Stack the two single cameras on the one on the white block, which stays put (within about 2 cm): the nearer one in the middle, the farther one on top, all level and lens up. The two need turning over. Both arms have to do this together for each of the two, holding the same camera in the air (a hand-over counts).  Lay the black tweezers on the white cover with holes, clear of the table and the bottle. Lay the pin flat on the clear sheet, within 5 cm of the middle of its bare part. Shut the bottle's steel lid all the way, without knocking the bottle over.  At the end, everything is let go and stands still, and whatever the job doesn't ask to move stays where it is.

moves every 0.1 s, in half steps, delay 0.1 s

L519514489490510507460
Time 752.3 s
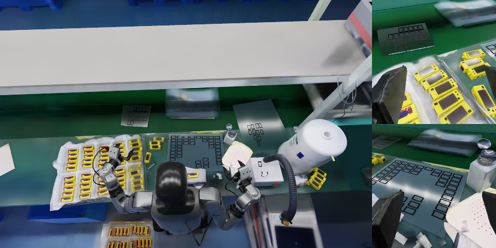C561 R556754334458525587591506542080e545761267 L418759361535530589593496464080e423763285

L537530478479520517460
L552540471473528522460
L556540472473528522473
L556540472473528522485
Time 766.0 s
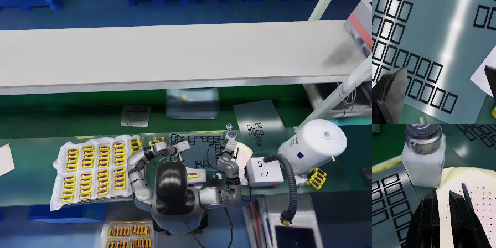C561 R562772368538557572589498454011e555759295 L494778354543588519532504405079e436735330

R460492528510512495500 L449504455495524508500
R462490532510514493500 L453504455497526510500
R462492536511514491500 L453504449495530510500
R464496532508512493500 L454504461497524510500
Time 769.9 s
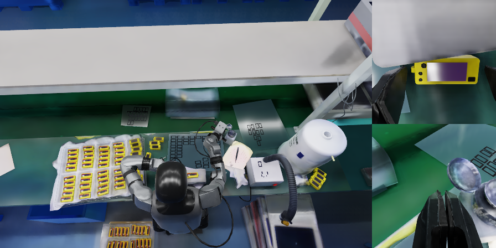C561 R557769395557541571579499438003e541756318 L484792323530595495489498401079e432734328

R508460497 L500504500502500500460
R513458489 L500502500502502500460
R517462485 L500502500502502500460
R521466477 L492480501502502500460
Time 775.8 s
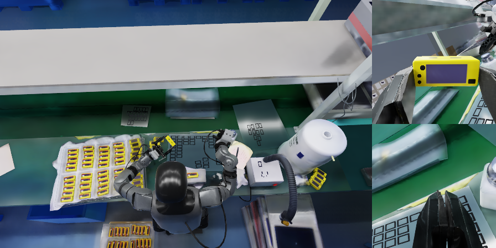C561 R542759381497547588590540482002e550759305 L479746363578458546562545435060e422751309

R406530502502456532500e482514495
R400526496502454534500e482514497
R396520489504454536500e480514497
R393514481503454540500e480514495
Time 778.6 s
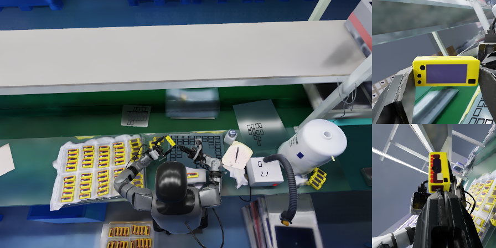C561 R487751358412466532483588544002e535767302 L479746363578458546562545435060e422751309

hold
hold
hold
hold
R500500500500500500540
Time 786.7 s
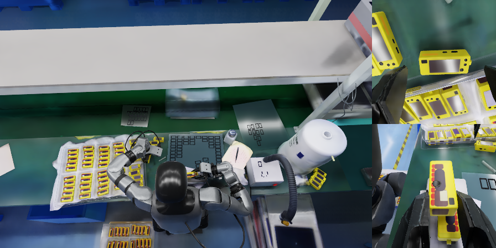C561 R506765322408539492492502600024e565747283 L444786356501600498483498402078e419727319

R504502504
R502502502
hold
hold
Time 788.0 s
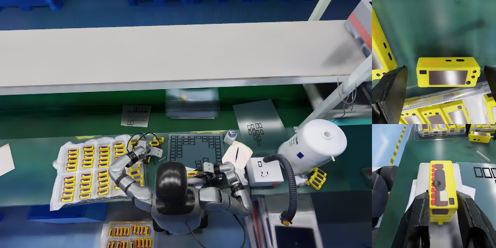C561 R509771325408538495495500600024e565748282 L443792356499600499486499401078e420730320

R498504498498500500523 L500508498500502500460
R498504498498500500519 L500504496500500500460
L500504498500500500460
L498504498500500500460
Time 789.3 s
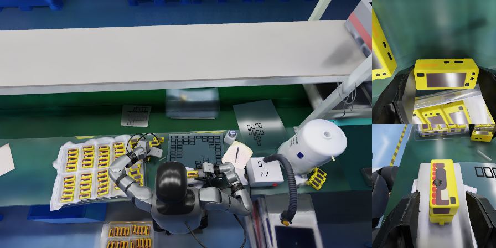C561 R510768325408539495495501600046e565747283 L443790356501600501486501401060e419730318

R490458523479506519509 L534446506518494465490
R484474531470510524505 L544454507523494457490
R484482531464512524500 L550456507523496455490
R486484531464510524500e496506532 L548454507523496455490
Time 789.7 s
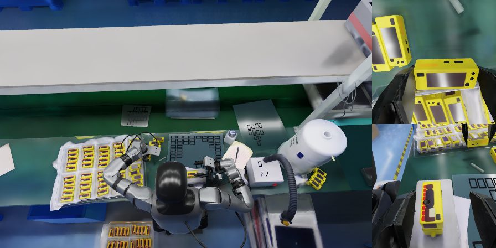C561 R508763329405530494497511599054e566746287 L446784357517598511492512401060e415727313

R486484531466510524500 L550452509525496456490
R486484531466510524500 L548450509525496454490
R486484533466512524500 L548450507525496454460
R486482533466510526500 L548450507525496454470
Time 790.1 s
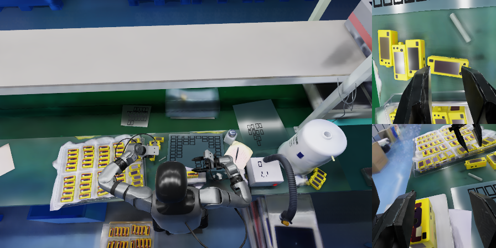C561 R505760335401516496501529596054e565748292 L452778358540588525501527404024e412726307

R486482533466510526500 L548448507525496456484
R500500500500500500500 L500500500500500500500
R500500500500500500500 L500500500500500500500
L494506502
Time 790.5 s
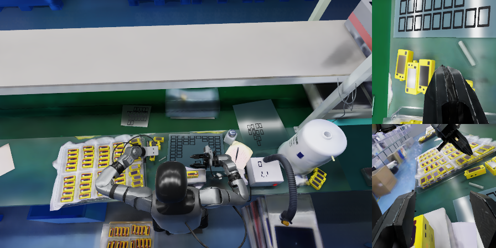C561 R504759338400507499502542591054e563750295 L457774359552579533507535406000e410726303

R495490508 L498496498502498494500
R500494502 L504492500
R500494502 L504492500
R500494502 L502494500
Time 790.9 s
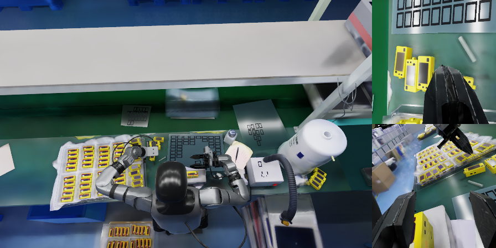C561 R504759338400508499502541591054e563750295 L456775359551579534507535407000e410726303

R500494502 L502494500
R500494500 L502496498
R500496500
hold
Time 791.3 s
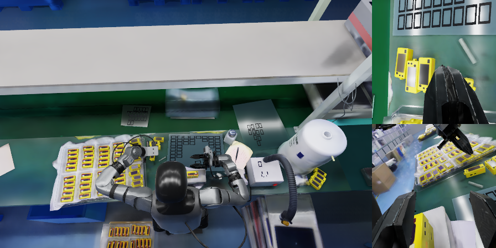C561 R504759339400507499502541591054e563750295 L456774359552578534507535407000e410726303

hold
hold
L498502502501512508540
L496506502505526516540
L494508504509536523530
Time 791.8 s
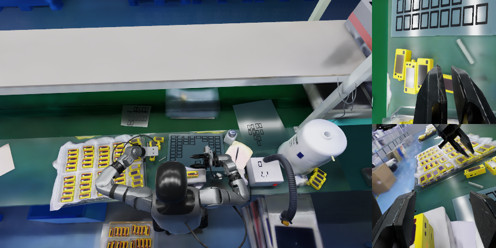C561 R504759339400507499502541591054e563750295 L457774359552580531501536407030e410726304

L494510502508540525510
L494510502508540525500
L494510504509540523500
L494512502509540523500
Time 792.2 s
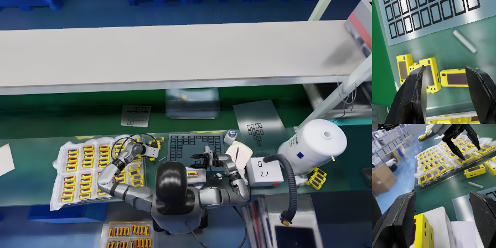C561 R504759339400507499502541591054e563750295 L456775359548584524478539410039e411727306

L494510502509540523500
L494510502508540525500
L494510504508540525500
L494510504508540525500
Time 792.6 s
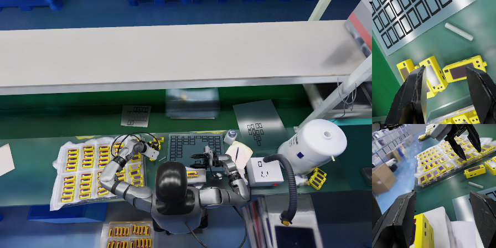C561 R504759339400507499502541591054e563750295 L455776359542589517450538422039e413728310

L492510501508540525500
L492510501508540525500
L494510502509540523500
L494508504509540523500
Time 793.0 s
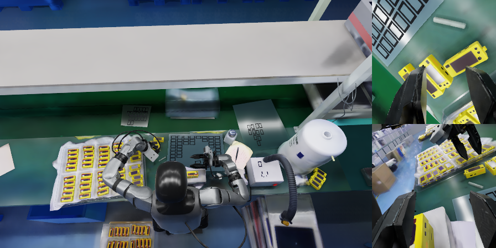C561 R504759339400507499502541591054e563750295 L454778360533593513429534438039e415728313

L492508503509540523500
L492508503508540525500
L492510501508540525500
L494512502508540525500e517510519
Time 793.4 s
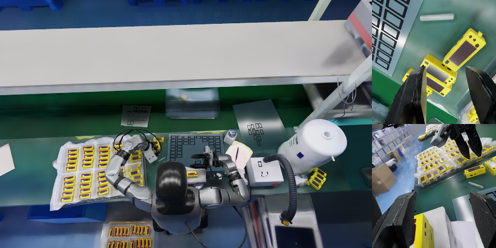C561 R504759339400507499502541591054e563750295 L453779360524596512413527459039e418729317

L494514504506540524500e517510519
L496512506509540523500
L492512507509538523500
L492512505511540523500
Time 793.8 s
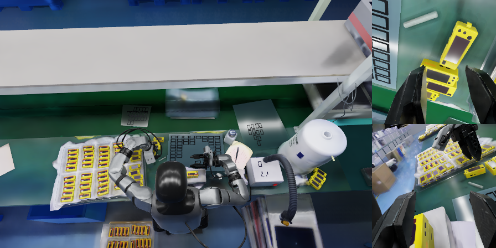C561 R504759339400507499502541591054e563750295 L452781361515598511404517478039e420730320

L494514506509540523500
L494516506508540525500
L494516506508540525500
L494512504507528516500
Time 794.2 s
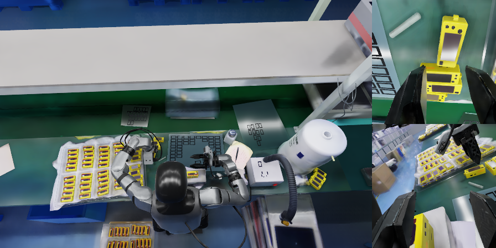C561 R504759339400507499501541591054e563750295 L451783361506599514400506501039e423730322

L496504504503514510500
L502500502502504504500
L504498502
hold
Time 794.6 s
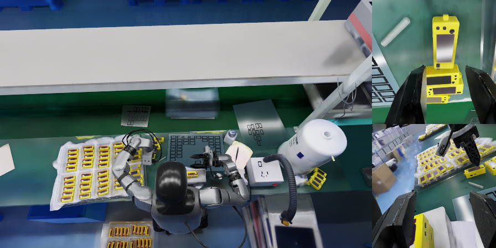C561 R504759339400507499501541591054e563750295 L449785362502599515400500509039e424730323

L504498502
L504500500
hold
hold
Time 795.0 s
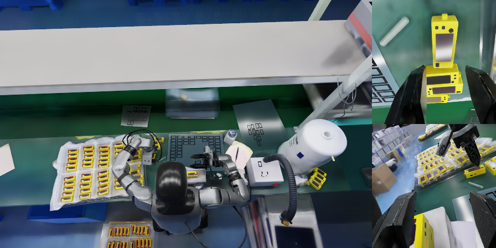C561 R504759339400507499501541591054e563750295 L450784362501599515400500510039e424730323

hold
hold
L502512502502500500500
L502526502504500500500
L500534504
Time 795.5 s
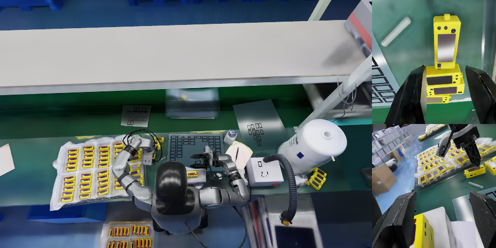C561 R504759339400507499501541591054e563750295 L450786362501599515400500510039e424731323

L498532506
L499526508
L496524506
L494518504
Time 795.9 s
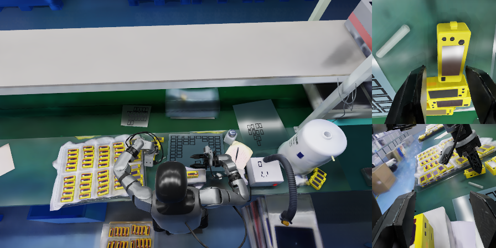C561 R504759339400507499501541591054e563750295 L451791362502599517401500511039e424733323

L494514502
L496508502502498500461
L498506502502498500461
L498504502500498500474
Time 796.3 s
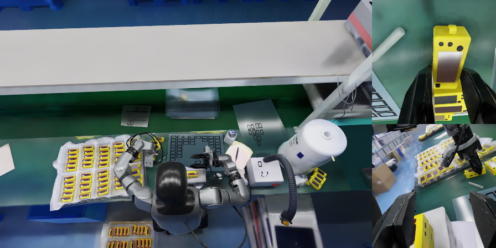C561 R504759339400507499501541591054e563750295 L450793362501599517401499510026e424734323

L498502502500500500476
L498502502500500500476
L500502500500500500476
hold
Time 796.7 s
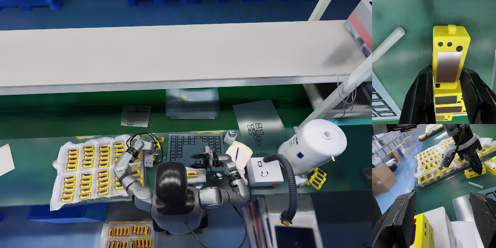C561 R504759339400507499501541591054e563750295 L450793362501599517401500510025e424734322

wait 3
L502476502504498496490
L504450502507498490490
L514442501514498477490
L524446504520498465490
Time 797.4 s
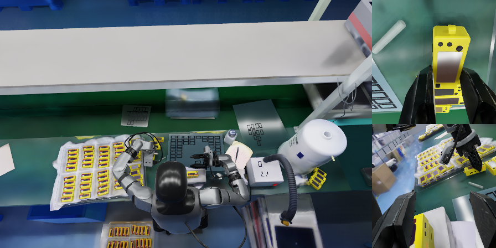C561 R504759339400507499501541591054e563750295 L450788363505598521400504508025e422733320

L532454504525496459490
L534454506527496458490
L532452508529496460490
L531450510529494460490
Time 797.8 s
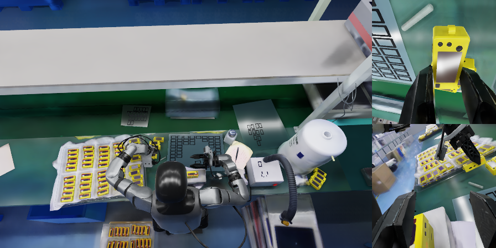C561 R504759339400507499501541591054e563750295 L454782362525592532403524507025e416732314

L531448510529494460490
L529448510529494458490
R498496506494502504500 L527448510529494460490
R495492510487504509500 L527448510529494460490
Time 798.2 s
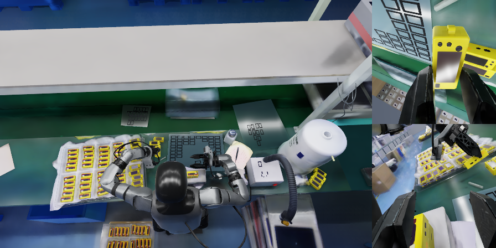C561 R504758339400507498501541591054e562751296 L460775363546575547413548508025e412732306

R489490521477508517500 L529446510529496460490
R486492529471510520500 L525446510531494460490
R480494531467510522500 L525446510531494460490e492516469
R478498531465510522500 L524446508531494460490e496520472
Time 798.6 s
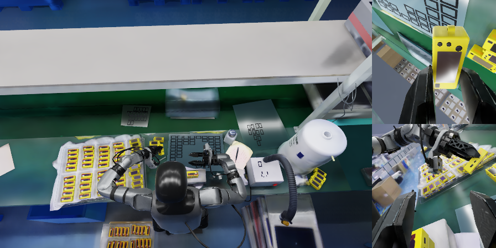C561 R501756342400497502500551586054e561752298 L464769363559557557425565512025e410733301

R472500530465510522500 L525442510531494460490
R470500530467510522500 L523440510531494460490
R470502528467510522500 L526446506529494460490
R470502528467508522500 L524450504529494462490
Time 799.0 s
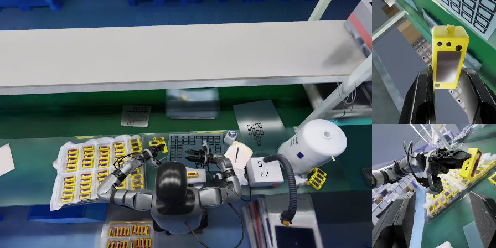C561 R497755348402485510497566575054e556756301 L468762365567532567442579520025e410737297

R468502528465508522500 L524450504529494462490
R468502528467508522500 L522450501529494462490
R468502528467508522500 L520452501527494462490
R470502526469508520500 L518458499524494465490
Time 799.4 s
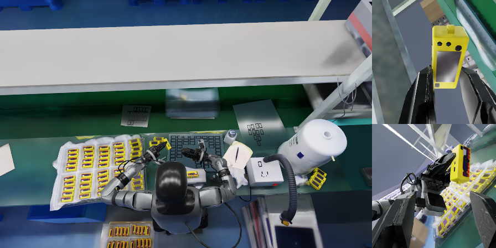C561 R491755354406473521491579560054e550760302 L473753366568501573464588532025e412746295

R477502517477504515500 L514470497518496475490
R479484515475504514500 L518466495518496477490
R477464517473506518500 L526460496518498473490
R481466511479504517500 L522468495513500479490
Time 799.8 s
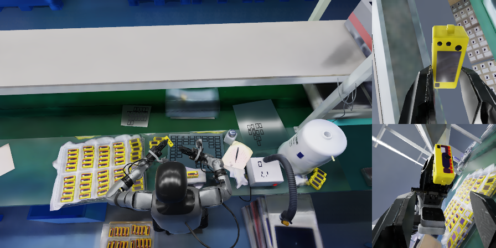C561 R488754357409469529487586550054e547762303 L475748366565484575476589540025e415751295

R490478501491500509500 L512484493509502491490
R494496498 L504496494
R494498496 L506498494
R494498496 L506500492
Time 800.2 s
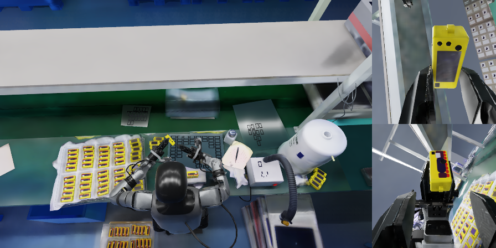C561 R487751358412467533483588545054e545763303 L477744366563475574482588544025e418754296

R494498496 L506500494
R494498496 L504500494
R494500496 L504500496
R496500496 L502500496
